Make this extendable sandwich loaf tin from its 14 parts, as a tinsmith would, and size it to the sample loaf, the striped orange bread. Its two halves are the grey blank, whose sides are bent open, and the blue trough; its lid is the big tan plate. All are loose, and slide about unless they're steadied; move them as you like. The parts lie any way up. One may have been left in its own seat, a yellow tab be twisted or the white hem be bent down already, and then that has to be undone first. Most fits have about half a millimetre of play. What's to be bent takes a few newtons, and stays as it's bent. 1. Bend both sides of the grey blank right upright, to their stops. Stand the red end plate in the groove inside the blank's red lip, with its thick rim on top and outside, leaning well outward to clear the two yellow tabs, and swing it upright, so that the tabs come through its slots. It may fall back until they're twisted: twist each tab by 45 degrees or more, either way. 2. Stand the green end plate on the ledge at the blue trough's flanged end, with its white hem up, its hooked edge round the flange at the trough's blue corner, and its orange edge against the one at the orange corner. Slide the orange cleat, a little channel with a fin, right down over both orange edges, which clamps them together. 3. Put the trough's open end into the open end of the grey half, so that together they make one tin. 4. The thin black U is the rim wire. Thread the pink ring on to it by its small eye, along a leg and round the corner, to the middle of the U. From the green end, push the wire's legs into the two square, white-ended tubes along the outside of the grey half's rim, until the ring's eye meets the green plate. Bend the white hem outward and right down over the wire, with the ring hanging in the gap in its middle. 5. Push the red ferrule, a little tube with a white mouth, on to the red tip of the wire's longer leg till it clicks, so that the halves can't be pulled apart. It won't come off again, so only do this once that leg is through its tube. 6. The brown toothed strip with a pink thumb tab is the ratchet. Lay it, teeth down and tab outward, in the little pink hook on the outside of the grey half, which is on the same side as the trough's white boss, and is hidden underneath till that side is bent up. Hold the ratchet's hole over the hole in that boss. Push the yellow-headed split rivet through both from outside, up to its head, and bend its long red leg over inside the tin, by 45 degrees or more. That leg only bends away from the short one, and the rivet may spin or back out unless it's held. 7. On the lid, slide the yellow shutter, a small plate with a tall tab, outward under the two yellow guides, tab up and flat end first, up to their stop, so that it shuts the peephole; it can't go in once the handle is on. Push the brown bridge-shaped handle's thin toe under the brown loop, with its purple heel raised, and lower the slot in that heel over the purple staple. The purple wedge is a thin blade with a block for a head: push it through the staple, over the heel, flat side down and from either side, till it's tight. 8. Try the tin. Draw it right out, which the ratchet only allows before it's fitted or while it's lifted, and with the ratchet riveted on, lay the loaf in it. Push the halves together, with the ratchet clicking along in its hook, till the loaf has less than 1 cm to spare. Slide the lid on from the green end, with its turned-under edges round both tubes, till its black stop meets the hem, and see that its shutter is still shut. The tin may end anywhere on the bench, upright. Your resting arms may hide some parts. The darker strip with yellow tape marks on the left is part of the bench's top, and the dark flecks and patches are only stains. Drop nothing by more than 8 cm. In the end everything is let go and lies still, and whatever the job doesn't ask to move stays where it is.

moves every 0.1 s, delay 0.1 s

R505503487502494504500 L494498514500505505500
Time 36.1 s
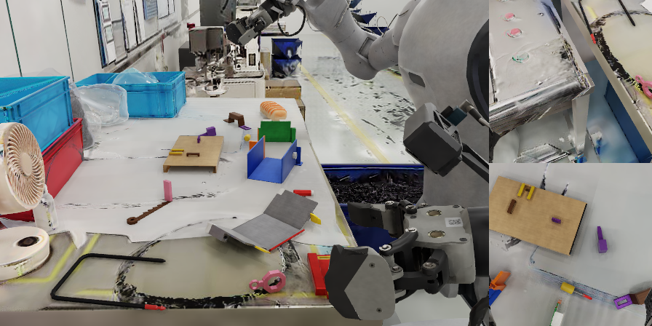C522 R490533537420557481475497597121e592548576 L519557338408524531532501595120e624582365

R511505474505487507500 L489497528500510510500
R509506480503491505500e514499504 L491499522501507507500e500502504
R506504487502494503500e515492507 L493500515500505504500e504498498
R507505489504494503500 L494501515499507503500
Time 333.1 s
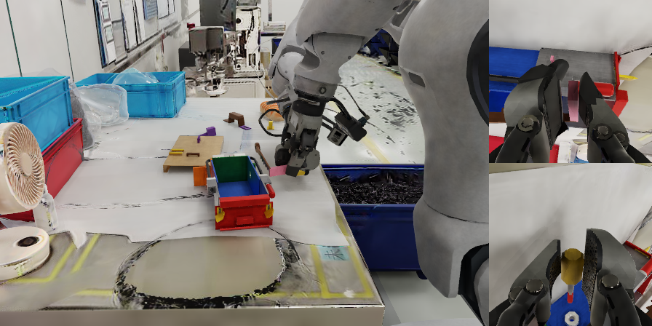C522 R534592462514569429513428432017e558500560 L522582432477597500520505402007e556472374

L510516508493503502494e501487545
L503512501495502503494
L500510500497501502494
L500510500e502496518
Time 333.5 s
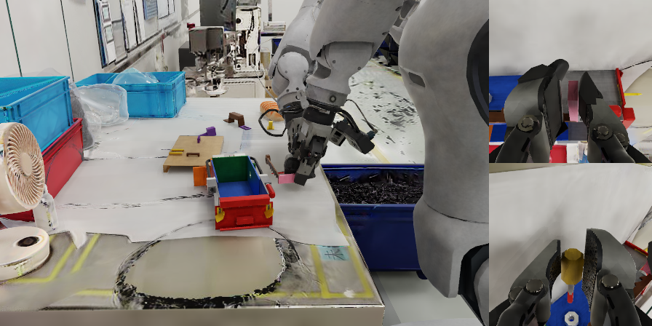C522 R534592462514569429513428432017e558500560 L525587434473596493517498401007e556469388

L500509500e504495518
L498506498
L498505500
L499506501
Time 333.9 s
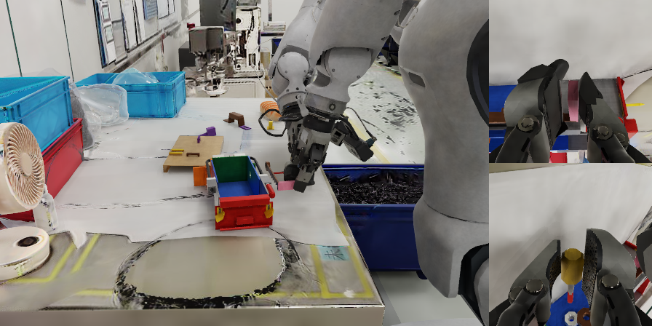C522 R534592462514569429513428432017e558500560 L524590434474596493517498402007e556468393

L499506501e502498512
L499506500e503497514
L499502499
hold
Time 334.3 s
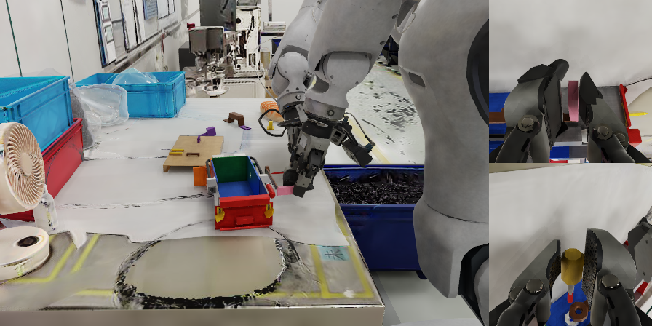C522 R534592462514569429513428432017e558500560 L524593434474596493517498401007e557468395

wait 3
L499500501
L497500501500500499494
L496501500
L496501499
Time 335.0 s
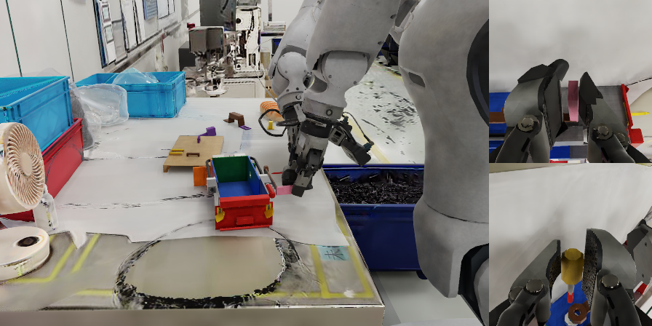C522 R534592462514569429513428432017e558500560 L523592435474596493517498402007e557468396

R497500499 L496501499e502498508
R494500499 L495501499e503498509
R493499498500499500490 L492500497
R493499498 L492500497
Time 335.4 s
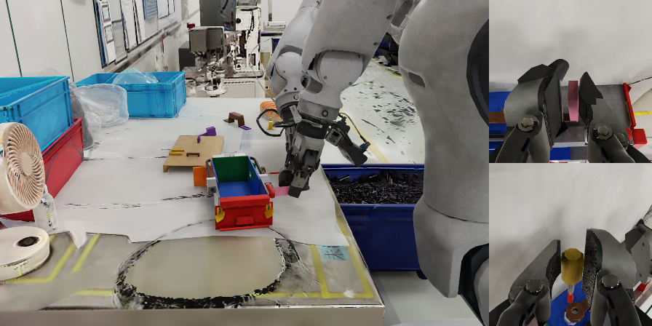C522 R532592462514569429514428432017e557500559 L521593434475596493517497402007e557468398

R493500499 L494501498
R494500499 L496502499499500499494
R496500499 L497501499
R497499499500499500490 L497502499
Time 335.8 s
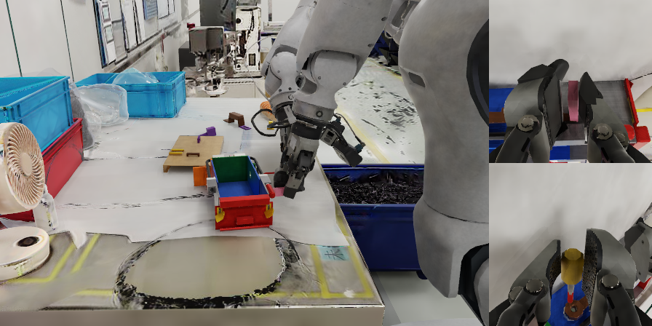C522 R529592462514569429514428432017e556500558 L519593434475597493517497402007e557468398

R496500499 L498503499e501500507
R496500499 L499503499e502499507
hold
hold
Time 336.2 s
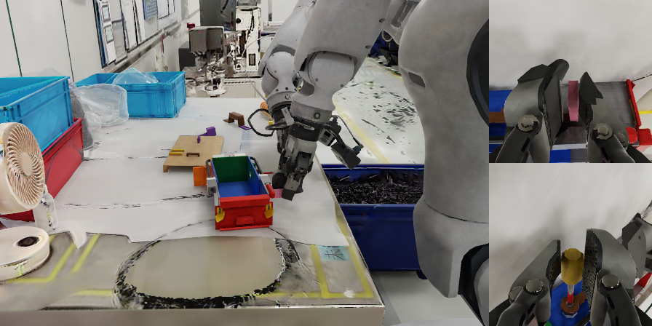C522 R528592461514569429515428432017e555500557 L519594434475597492517496401007e557469400

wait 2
R500500500
R499500500501499500490 L500501500501499501494
R498500500
R497500500
R496500500
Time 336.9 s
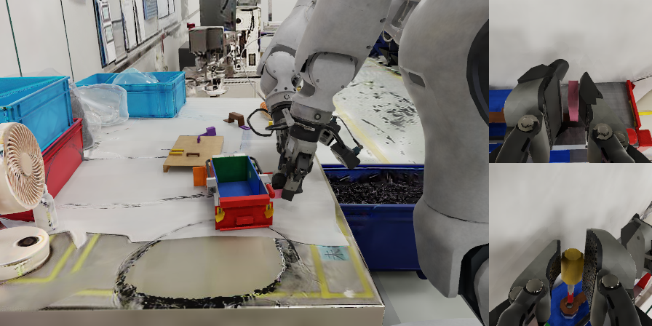C522 R527592461515570430516428432017e554500556 L519594434475596493518497402007e557469400

R496500499
R496501499
R496501499
R495500499
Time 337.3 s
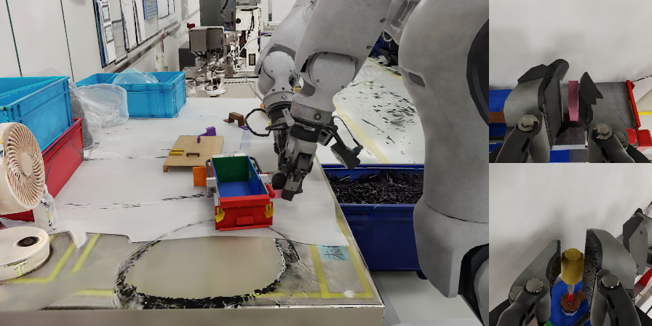C522 R526592461515570430515428432017e554500555 L519594434474596493518497402007e557469400

R494500499
R495500499
R495500499
R494500499
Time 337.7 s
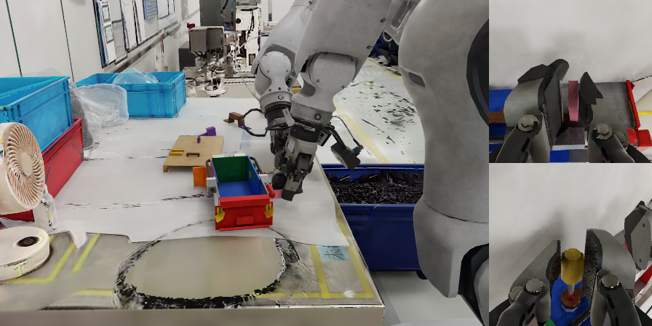C522 R524592461515570430515428432017e553500554 L519594434474596493518497402007e557469400

R495500499
R497500500
R499500500
hold
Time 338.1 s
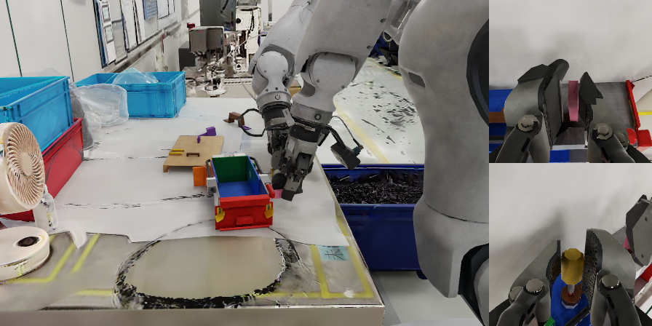C522 R522592461515570430516428432017e552500554 L519594434474596493518497402007e557469400

hold
R499500500501499500490
hold
R496500499
R493500499
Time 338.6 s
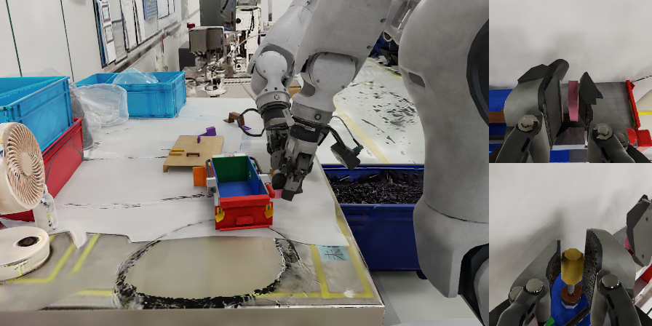C522 R522592460516570431516429432017e552500553 L519594434474596493518497402007e557469400

R491500498
R491500498
R491500498
R492500499
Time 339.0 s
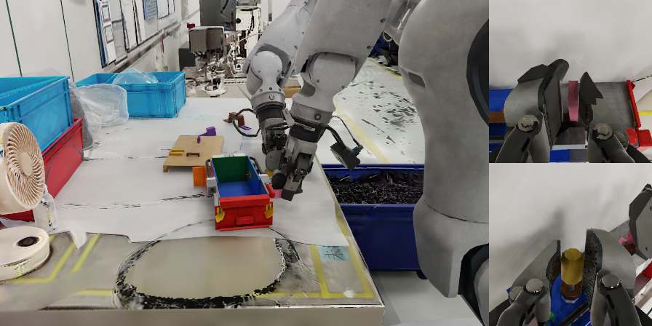C522 R519592460516570431516429432017e550501552 L519594434474596493518498402007e557469400

R493500499
R493500499
R493500499
R493500499
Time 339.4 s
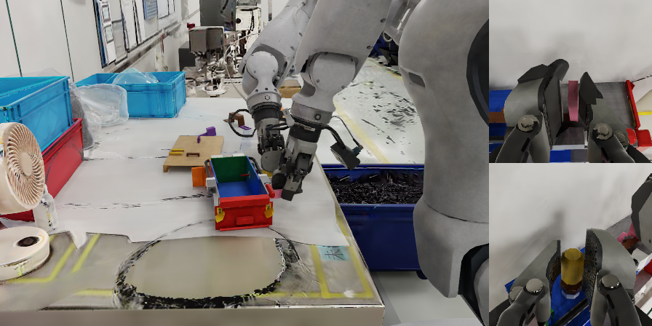C522 R516592459516570431516429432017e550501550 L519594434474596493518498402007e557469400

R495500499
R497500500
hold
hold
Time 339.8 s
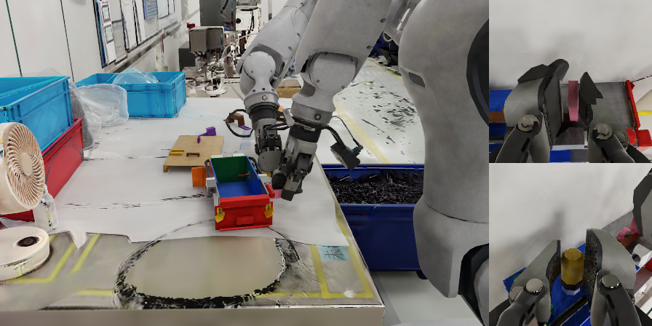C522 R515592459516570431516429432017e549501550 L519594434474596493518498402007e557469400

hold
R498500500 L500500500500500500514
R496499499 L500500500500500500513
R497499499 L500500500500500500510
hold
L502490502
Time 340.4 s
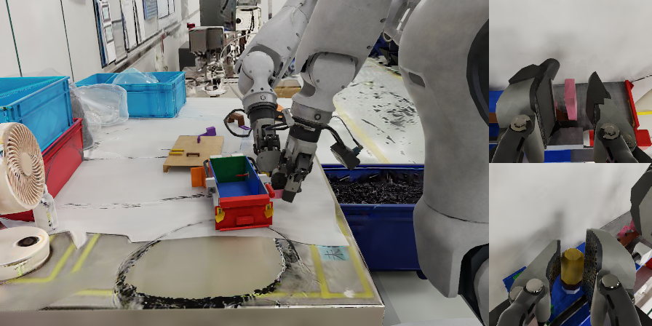C522 R514592459516570431516429431017e549501549 L519594434474596493518498402018e557468399

L504481503
L499476507506499497500
L493477509511497493500
L485478509514496492500
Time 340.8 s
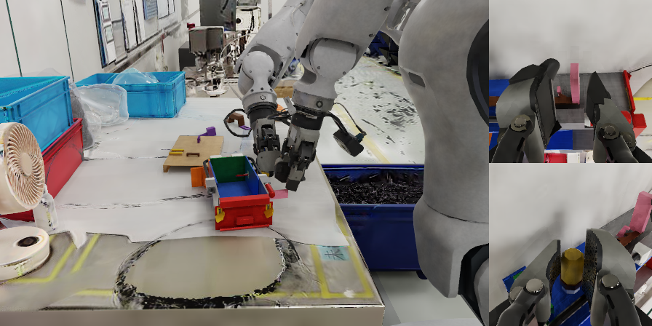C522 R514592459516570431516429431017e549501549 L520587436481598499520503402018e559466394

L484480509515496492500
L483484510516495493500
L482486511517495493500
L482489511517495494500
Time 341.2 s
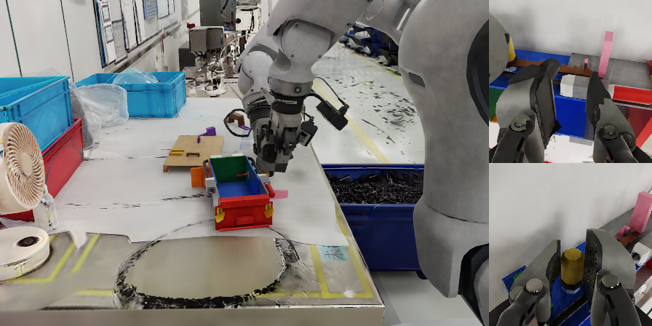C522 R514592459516570431516429431017e549501549 L514580441492598521527522406018e558468382

L481491511516495496500
L480492512517494498490
L478492513518494499490e491521474
L478494515518493499485e490523476
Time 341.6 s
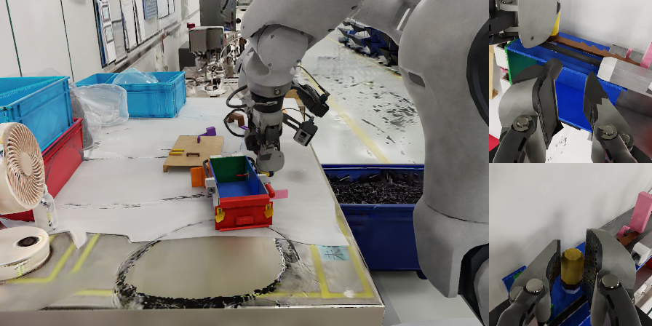C522 R514592459516570431516429431017e549501549 L506576446494590543535542416009e554474374

L477494517518493500491
L476498517518493500500
L474502516518493501500
L476510516517493500500
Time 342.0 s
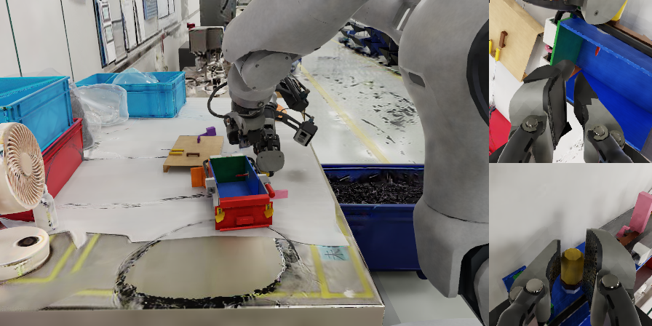C522 R514592459516570431516429431017e549501549 L496575454489576564542562434000e550483367

L477515515517493500500
L487511508513480484500
L497506501509468466500
L499498502509465462500e500521484
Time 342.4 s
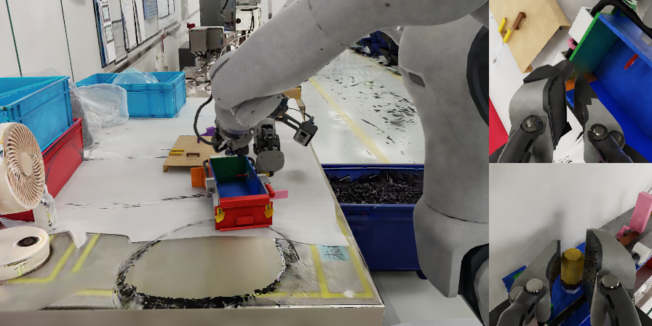C522 R514592459516570431516429431017e549501549 L491579458485567573573557462000e547493364

L499498502509465462500e500522484
L500498502510464461500
L500498502510465462500
L500499500509465462500
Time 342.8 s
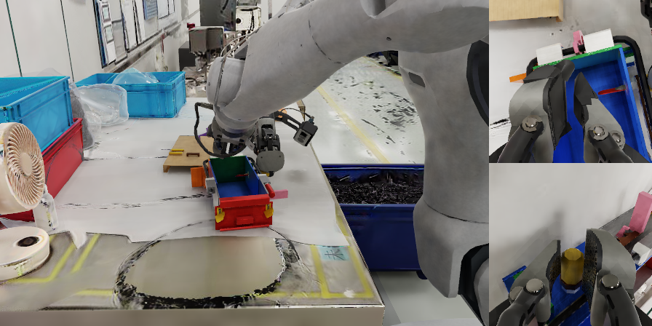C522 R514592459516570431516429431017e549501549 L492578459485567573599506514000e547499360

L500500500508465461500e501515491
L500500500508465461500e501519490
L500499501510465461500
L501499501510465461500
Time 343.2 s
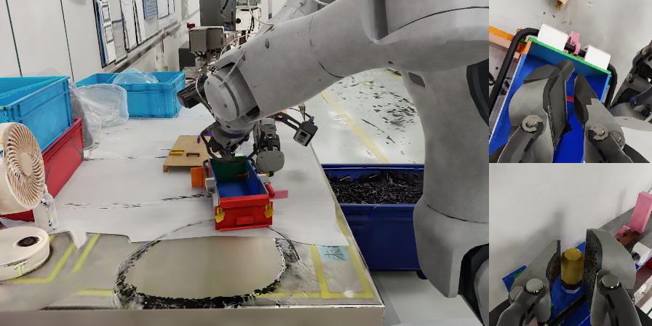C522 R514592459516570431516429431017e549501549 L492578459487568572565451558000e547504357

L501500501509465461500
L501500501509465461500
L502499502509466461500e503526491
L500510503505481478500e501527495
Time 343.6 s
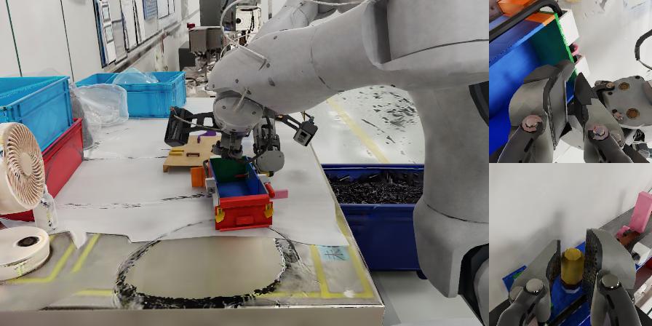C522 R514592459516570431516429431017e549501549 L491578459488568572492427568000e547510355

L500519505503495495500
L500518503
L501515503
L499513503
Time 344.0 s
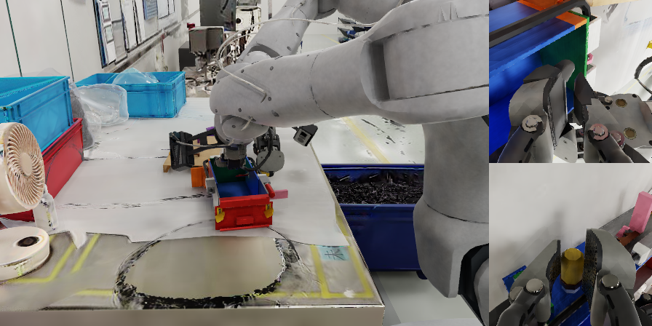C522 R514592459516570431516429431017e549501549 L491583461488567573486426565000e547517354

L500514502
L500512502
L500510502
L499508502
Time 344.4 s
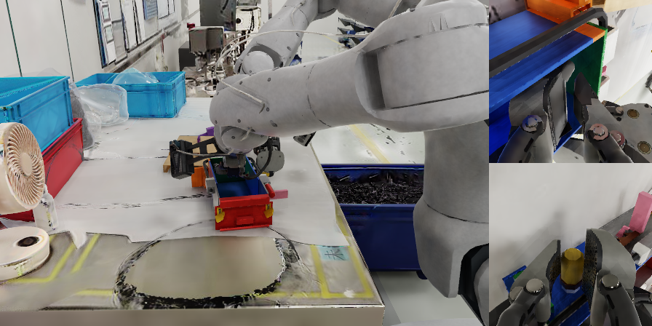C522 R514592459516570431516429431017e549501549 L491588461488567573486426565000e546519356

L498506502
L498506502
L498506502
L498506502
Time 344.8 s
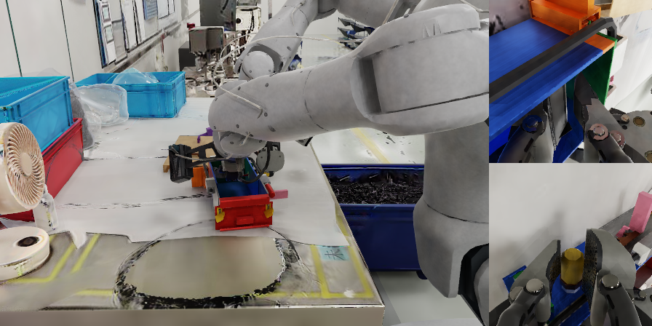C522 R514592459516570431516429431017e549501549 L490590462487567573486426565000e546520357

L499504502
L500502501
hold
hold
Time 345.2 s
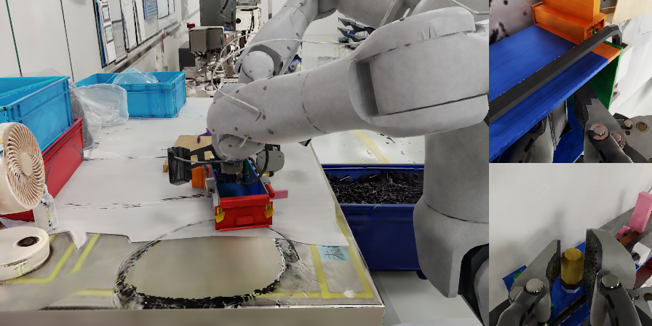C522 R514592459516570431516429431017e549501549 L490590462487567573486426565000e545520357

L500502498
L500504496
L500505495499499501500
L500506494
L503506495
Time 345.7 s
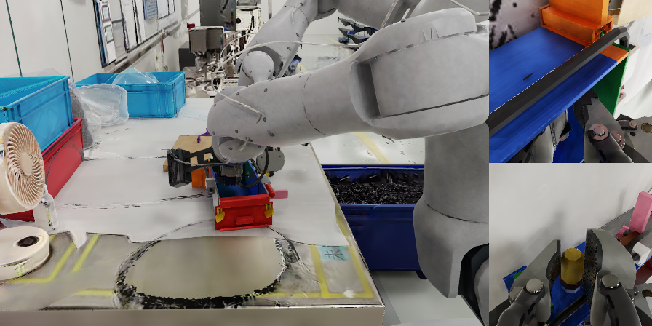C522 R514592459516570431516429431017e549501549 L489591461486567573487426566000e546521357

L504507494
L506507495
L507507496
L508506498
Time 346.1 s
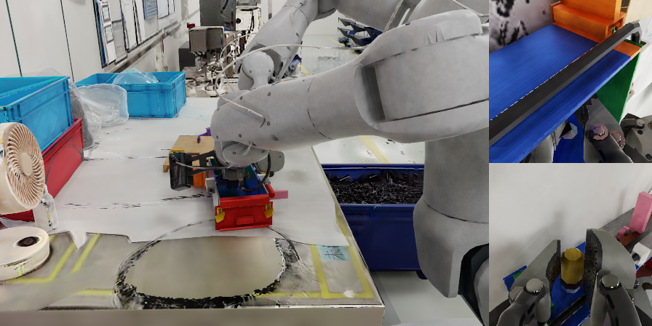C522 R514592459516570431516429431017e549501549 L490593459486567573486426566000e547521355

L509505499
L508504500
L509504501
L510503501
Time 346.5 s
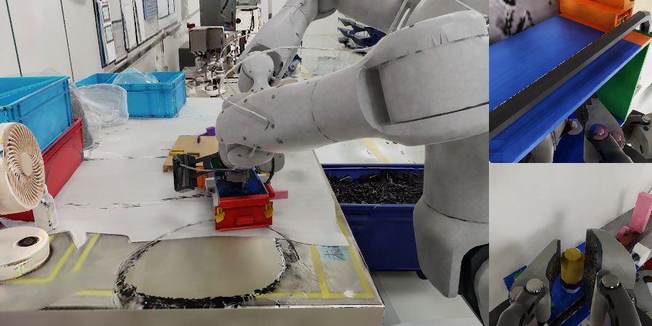C522 R515592459516570431516429431017e549501549 L492593459485567573486426565000e547521354

L509503501
L506503501
L505503501
L505503501
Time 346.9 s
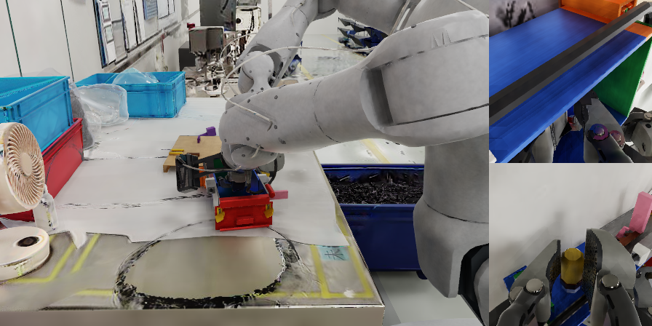C522 R515592459516570431516429431017e549501549 L493593459485567573486426566000e547521354

L505503502
L505503501
L504503501
L504503501
L504502501
L504502501
L497499500
L490495498
R500500500499500500514 L490485498
R500501501499500500513 L493476499
R500501501500500500511 L497470501
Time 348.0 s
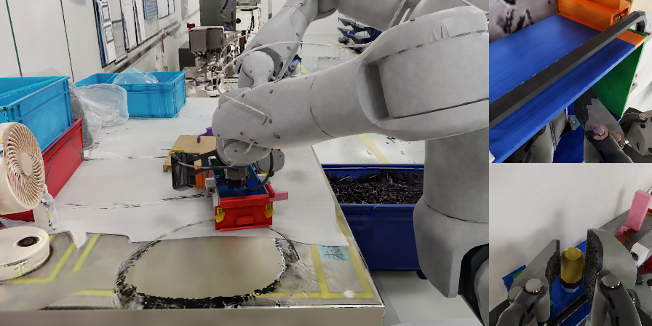C522 R514592459516570430516428432026e549501549 L491589459487568572486427566000e547519354

L498471500
L498481499e503498495
L498491499e502503497
L498498500
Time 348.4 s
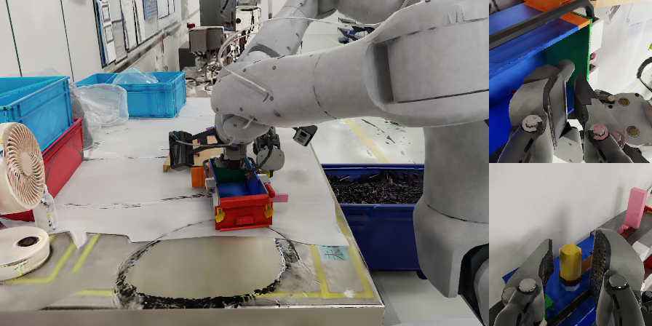C522 R514592459516570430516429432028e549501550 L491582459487568573486426566000e548517353

R500497504
R499493507 L498499500
R497490510 L498499499
R497490510
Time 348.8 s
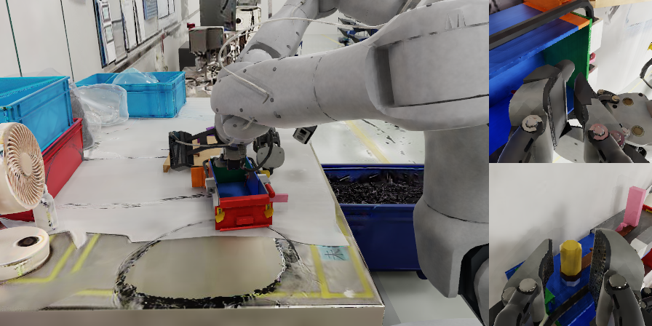C522 R514590461516570430516428432028e550501551 L491582459487567573486426566000e548517352

R497491509
R498493507
R499494506
R499495506
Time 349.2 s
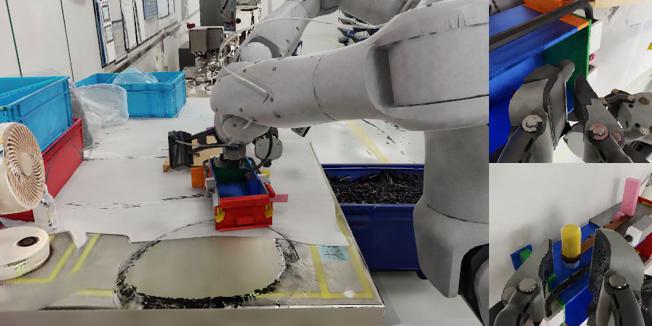C522 R513587464516570430516428432028e552499553 L491582459486567573486426566000e548517352

R499496505
R499496505
R499495505
R499497504
